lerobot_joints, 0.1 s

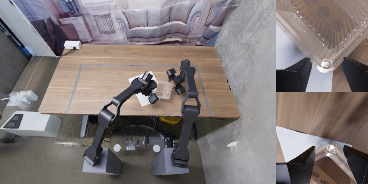R joints -7 132 119 -65 -20 55, 501 -253 93, 24 31 -92, -82 -45 -37, 43. L joints -36 131 111 -42 15 19, 424 -110 77, 21 -48 -85, -86 -51 7, 43. Camera -97 -13 977, 51 0 -86, 1 -100 0
{"right_j1.pos": -7.1, "right_j2.pos": 131.7, "right_j3.pos": 118.8, "right_j4.pos": -64.7, "right_j5.pos": -19.9, "right_j6.pos": 54.6, "right_grip.pos": 50, "left_j1.pos": -35.8, "left_j2.pos": 131.4, "left_j3.pos": 111.2, "left_j4.pos": -41.8, "left_j5.pos": 15.4, "left_j6.pos": 18.7, "left_grip.pos": 50}

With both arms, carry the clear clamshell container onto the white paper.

{"right_j1.pos": -5.4, "right_j2.pos": 132.1, "right_j3.pos": 118.3, "right_j4.pos": -63.2, "right_j5.pos": -19.8, "right_j6.pos": 57.4, "right_grip.pos": 44, "left_j1.pos": -34.1, "left_j2.pos": 132.4, "left_j3.pos": 112.8, "left_j4.pos": -43.3, "left_j5.pos": 16.5, "left_j6.pos": 21.8, "left_grip.pos": 44}
